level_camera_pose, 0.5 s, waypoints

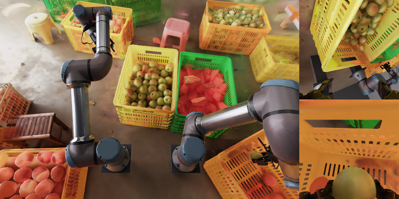R 687 1054 200, -30 95 12, 82 20 53, 72. L -261 807 815, 55 49 -67, 83 -44 36, 87. Camera 1305, 1 86 51, 100 -2 0
R672763300470595512582520553072 L435702454555549433583456536087

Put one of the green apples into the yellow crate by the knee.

R671811296470595513586520548032 L435702454555549433582456536088
